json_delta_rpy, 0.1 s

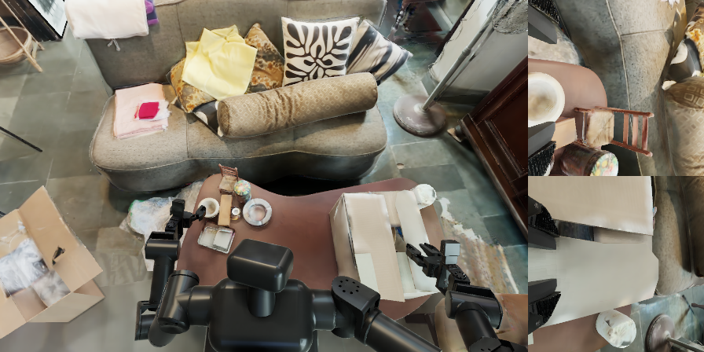R 247 -598 370, 70 3 -72, 5 -100 1, 34. L 461 349 215, 80 -11 -59, -16 -99 -3, 82. Camera -32 -10 1491, 45 2 -89, 3 -100 0

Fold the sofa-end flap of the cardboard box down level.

{"right": {"position": {"x": 7.4, "y": 10.5, "z": -7.1}, "rotation": {"roll": -0.3, "pitch": 0.5, "yaw": 0.0}}}
